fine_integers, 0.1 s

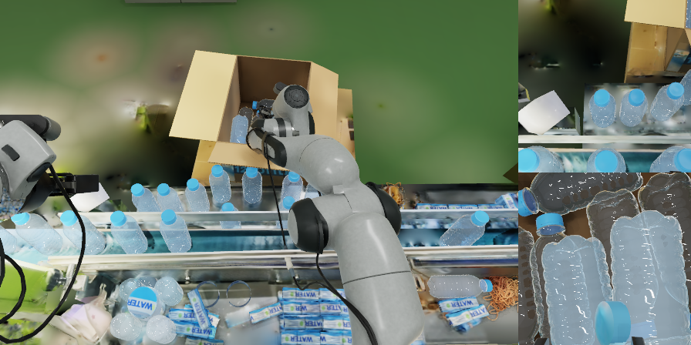R 851 -93 -10, 41 12 -91, -34 -90 -27, 52. L 349 296 507, 50 0 -87, -1 -100 0, 89. Camera 49 -30 1068, 49 -1 -87, -1 -100 0
85066,-9306,-1023,-28195,5901,-5633,5164,34858,29631,50659,-30358,100,-8080,8902

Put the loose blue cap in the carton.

84920,-9361,1668,-28233,5959,-5565,8960,34859,29631,50659,-30357,102,-8081,8905
